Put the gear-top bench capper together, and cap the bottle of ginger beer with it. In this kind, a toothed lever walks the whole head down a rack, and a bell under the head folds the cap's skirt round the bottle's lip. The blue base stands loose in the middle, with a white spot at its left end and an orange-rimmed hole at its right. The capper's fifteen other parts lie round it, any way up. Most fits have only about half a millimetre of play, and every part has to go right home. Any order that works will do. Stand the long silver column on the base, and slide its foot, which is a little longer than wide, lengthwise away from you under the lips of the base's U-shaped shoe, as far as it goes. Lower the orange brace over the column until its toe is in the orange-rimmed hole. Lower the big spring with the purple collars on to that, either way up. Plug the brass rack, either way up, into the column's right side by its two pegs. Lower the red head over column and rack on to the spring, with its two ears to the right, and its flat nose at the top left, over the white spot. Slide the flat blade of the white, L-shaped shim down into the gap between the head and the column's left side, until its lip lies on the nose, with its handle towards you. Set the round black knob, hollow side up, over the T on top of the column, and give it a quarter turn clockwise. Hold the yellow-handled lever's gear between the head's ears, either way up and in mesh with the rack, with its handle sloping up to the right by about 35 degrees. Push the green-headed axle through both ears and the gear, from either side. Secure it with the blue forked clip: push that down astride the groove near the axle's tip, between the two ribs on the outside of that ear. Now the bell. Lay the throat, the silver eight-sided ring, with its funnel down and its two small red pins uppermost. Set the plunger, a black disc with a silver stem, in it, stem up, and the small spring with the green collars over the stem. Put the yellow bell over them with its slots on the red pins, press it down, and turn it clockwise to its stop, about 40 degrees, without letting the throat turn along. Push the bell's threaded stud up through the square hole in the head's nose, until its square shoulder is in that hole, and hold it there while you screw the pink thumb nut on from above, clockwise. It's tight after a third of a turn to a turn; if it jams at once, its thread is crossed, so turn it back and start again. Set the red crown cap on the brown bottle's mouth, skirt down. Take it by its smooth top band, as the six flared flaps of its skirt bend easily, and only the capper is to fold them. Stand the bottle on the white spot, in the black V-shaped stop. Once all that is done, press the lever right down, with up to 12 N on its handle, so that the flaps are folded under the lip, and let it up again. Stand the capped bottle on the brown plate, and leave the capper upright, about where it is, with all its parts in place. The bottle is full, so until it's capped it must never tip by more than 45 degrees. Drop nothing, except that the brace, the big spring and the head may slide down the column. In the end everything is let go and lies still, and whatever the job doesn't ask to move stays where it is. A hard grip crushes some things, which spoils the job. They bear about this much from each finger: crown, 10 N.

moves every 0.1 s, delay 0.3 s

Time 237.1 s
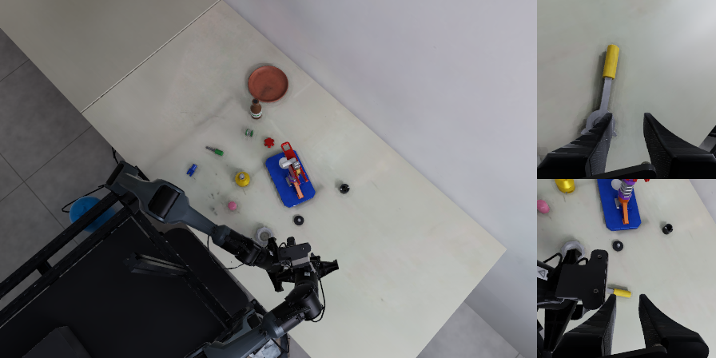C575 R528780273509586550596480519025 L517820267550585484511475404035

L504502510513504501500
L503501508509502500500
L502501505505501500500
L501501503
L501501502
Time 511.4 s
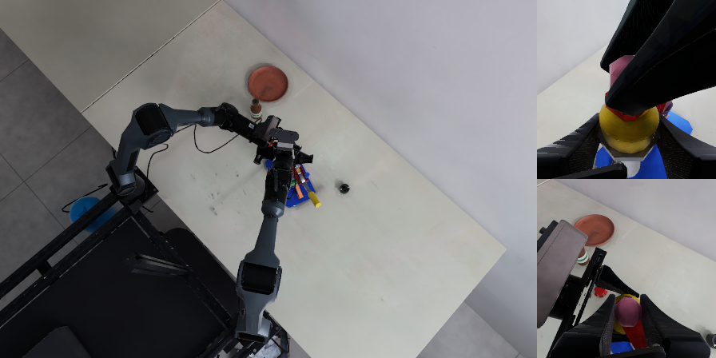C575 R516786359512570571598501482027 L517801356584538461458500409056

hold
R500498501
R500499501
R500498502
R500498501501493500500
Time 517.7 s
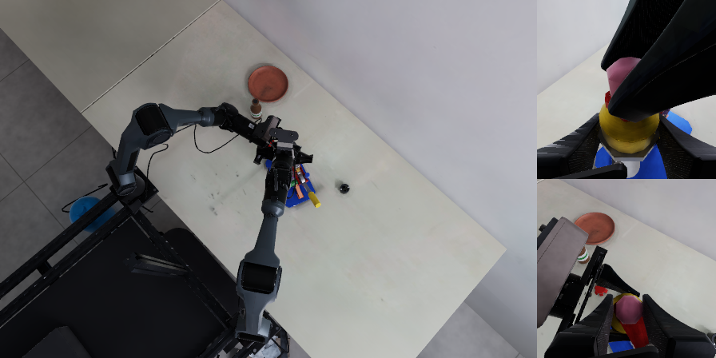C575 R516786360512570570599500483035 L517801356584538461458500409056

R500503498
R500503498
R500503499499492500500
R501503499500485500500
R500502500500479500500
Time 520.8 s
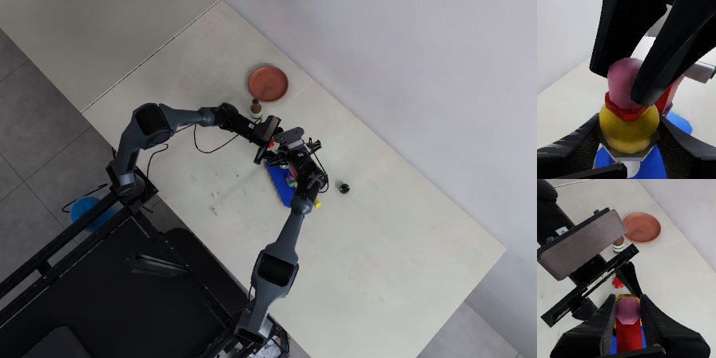C575 R514785359475570567594502533027 L517801356584538461458500409056

hold
hold
hold
hold
hold
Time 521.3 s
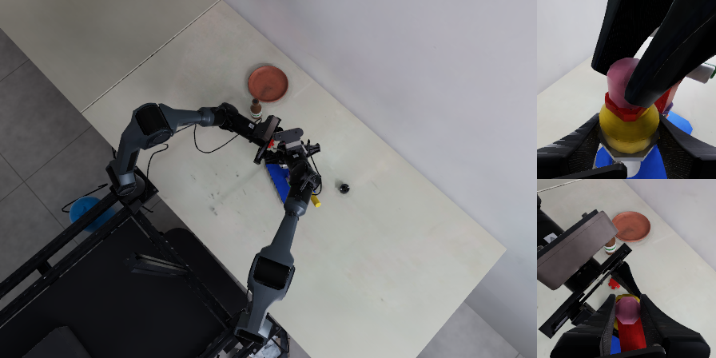C575 R515785359481570569597502524027 L517801356584538461458500409056

hold
hold
hold
R501501500500508500500
R502501500500515500500
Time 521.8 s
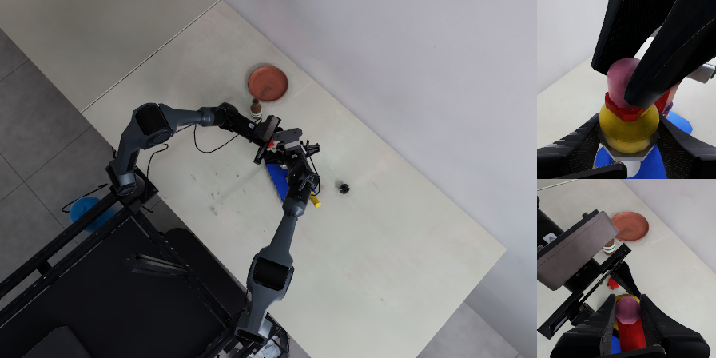C575 R514785359483570569597501524027 L517801356584538461458500409056

R502501500500521501500
R503501500500523501500
R503501500500524501500
R502500500500524501500
R502500500500516501500
R502501500500509501500
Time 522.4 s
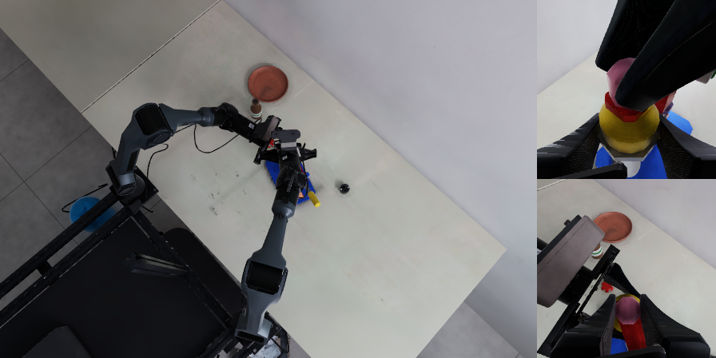C575 R515785359499570571600501500027 L517801356584538461458500409056

R500501500500504502500
R500501500500502502500
hold
hold
R500500500500502502514
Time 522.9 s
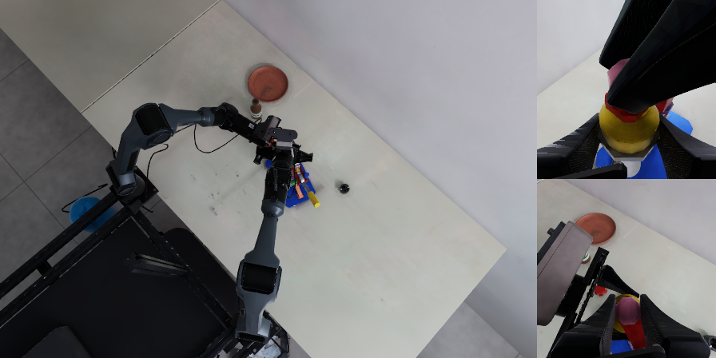C575 R515785360512570570599499485027 L517801356584538461458500409056

R499500500500501502508
hold
hold
hold
hold
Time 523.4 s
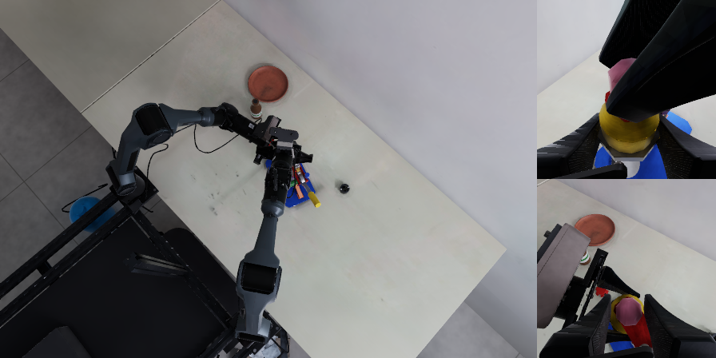C575 R515785360512570570598501482036 L517801356584538461458500409056

hold
R500500500500492500500
R501501499500485500500
R502501499500479500500
R502501499500478500500
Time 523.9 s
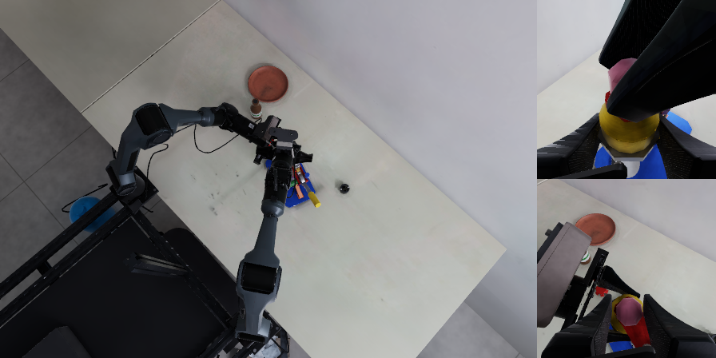C575 R515785360511570570599500485035 L517801356584538461458500409056

R500499500500477500500
R498496500501476499500
R498495500501476499500
R498495499501476500500
R498495499501476500500
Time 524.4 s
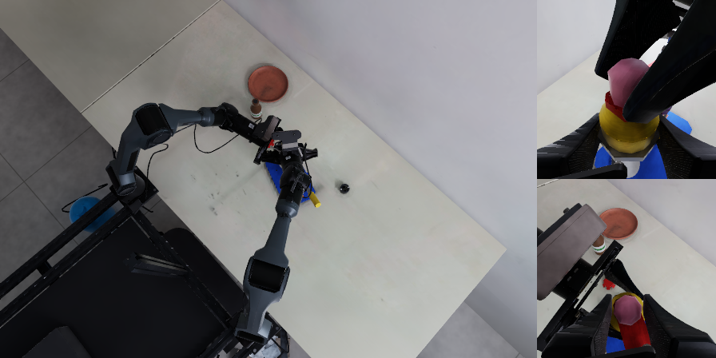C575 R515787359490571570599501513035 L517801356584538461458500409056

R498496498501476500500
R497496497500475500500
R497496497500475500500
R498496496500483501500
R499496496500491501500
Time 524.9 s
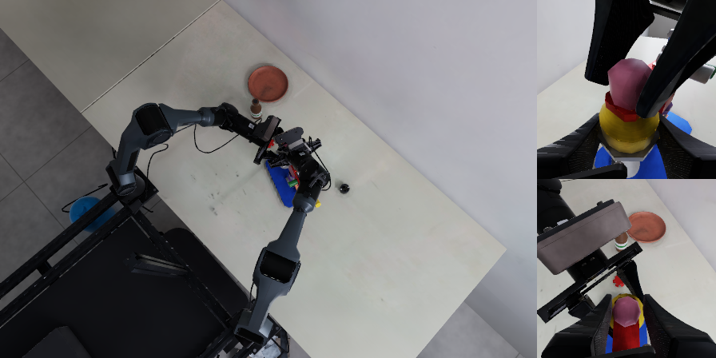C575 R514787359467570563589501545035 L517801356584538461458500409056

R499496498500497501488
R500495499501499501488
R500495499501500501494
R500495499
R500496499
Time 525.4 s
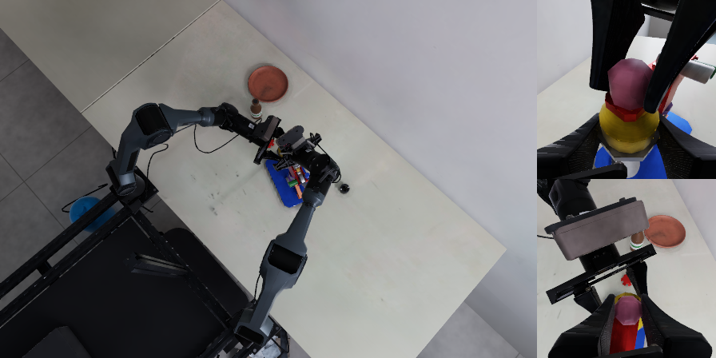C575 R513787359456570556580502560028 L517801356584538461458500409056

R500496500
R500496501500508500506
R500497502500516500500
R501497502500522500500
R503497502500525500500
R503497502500526501500
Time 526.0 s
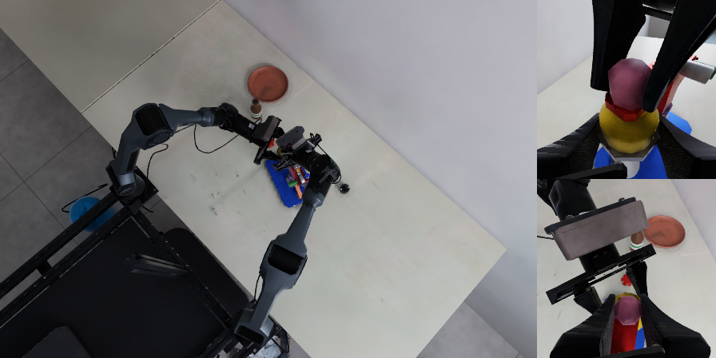C575 R513787358457570557581502559027 L517801356584538461458500409056

R504497502500526502500
R503497502500518502500
R502497501500511501500
R501497501501506501500
R502497501501505500500
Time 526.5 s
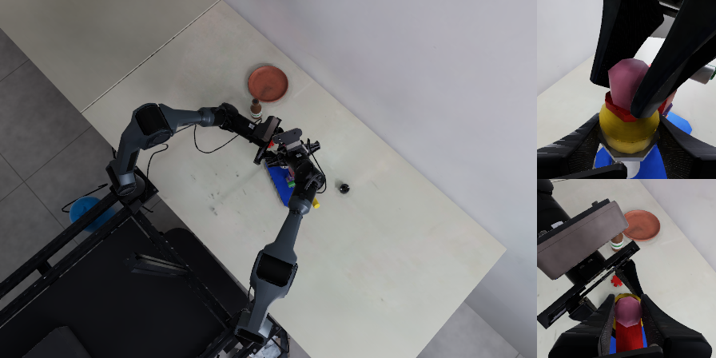C575 R514787359476571566594501534029 L517801356584538461457501410056

R501497500501504500500
R501497501501504500500
R501497500
R501498500
R501497500
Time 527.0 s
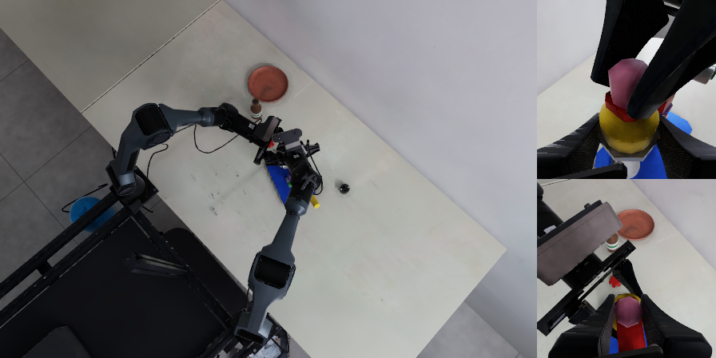C575 R514787359479571568596501528029 L517801356584538461457501410056

R501498500
R500498501
R500498501
R500498500
hold
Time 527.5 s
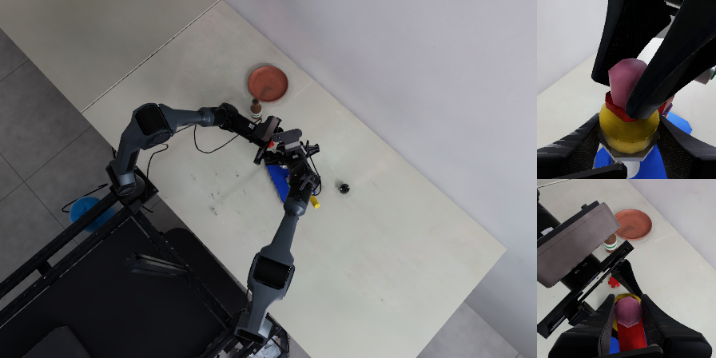C575 R514787359481571568597501526029 L517801356584538461458500409056

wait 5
R500499500500499500514
R500499500500499500510
hold
R499505501
R499506501
R499506500
R500502494
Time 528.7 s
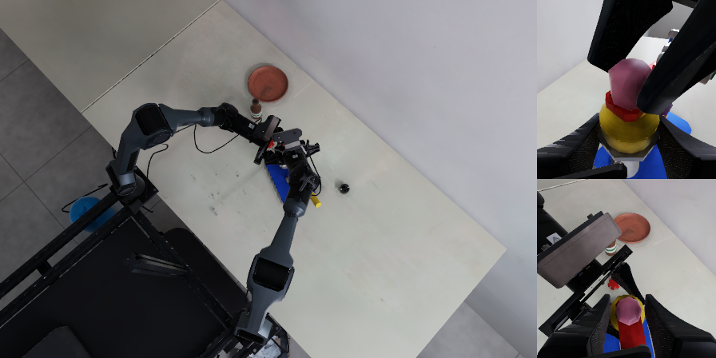C575 R514784359481569569597500526039 L517801356584538461458499409056

R501498490
R502495488
R504493487
R504493487 L500501499
R503495488
